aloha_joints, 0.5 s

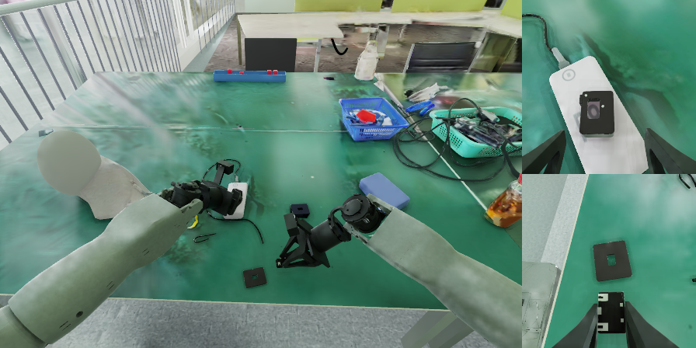R joints -34 -40 48 103 -15 -34 64, 499 -1 67, -10 74 -66, 99 8 -6, 21. L joints 38 44 -49 -94 59 40 -5, 714 149 68, 66 -41 -62, -53 -85 0, 62. Torso joints -450. Base. Camera 155 61 624, 77 0 -64, -1 -100 0
[0.667, 0.772, -0.853, -1.637, 1.023, 0.702, -0.089, 0.69, -0.592, -0.694, 0.843, 1.802, -0.265, -0.586, 1.111, 0.24, -0.450, 0.000, 0.000, 0.000]

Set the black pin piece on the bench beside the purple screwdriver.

[0.707, 0.888, -0.935, -1.754, 1.049, 0.709, 0.002, 0.69, -0.526, -0.799, 0.763, 1.832, -0.314, -0.557, 1.086, 0.00, -0.450, 0.000, 0.000, 0.000]
